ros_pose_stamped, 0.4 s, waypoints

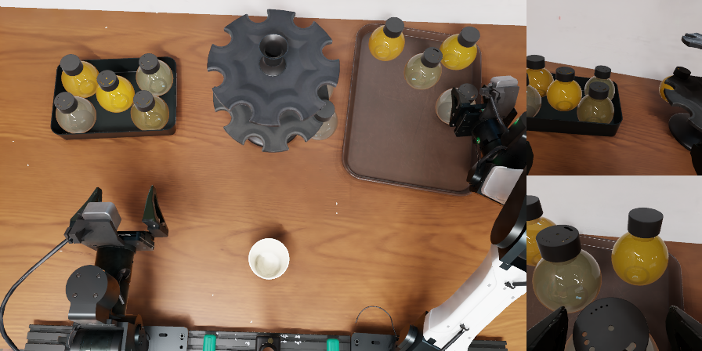R 517 -402 101, 96 12 -25, 13 -99 -1, 60. L 243 252 193, 100 1 -8, 2 -99 16, 93. Camera 37 26 905, 33 0 -94, 3 -100 2
right_pose: {position: {x: 0.5169, y: -0.4023, z: 0.1013}, orientation: {x: -0.790, y: -0.048, z: -0.610, w: 0.041}}
right_gripper: {position: 0.0597}
left_pose: {position: {x: 0.2428, y: 0.2523, z: 0.1926}, orientation: {x: 0.732, y: 0.062, z: 0.676, w: 0.052}}
left_gripper: {position: 0.0928}

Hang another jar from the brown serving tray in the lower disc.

right_pose: {position: {x: 0.5169, y: -0.4023, z: 0.1013}, orientation: {x: -0.789, y: -0.049, z: -0.611, w: 0.040}}
right_gripper: {position: 0.0445}
left_pose: {position: {x: 0.2428, y: 0.2523, z: 0.1928}, orientation: {x: 0.732, y: 0.062, z: 0.676, w: 0.052}}
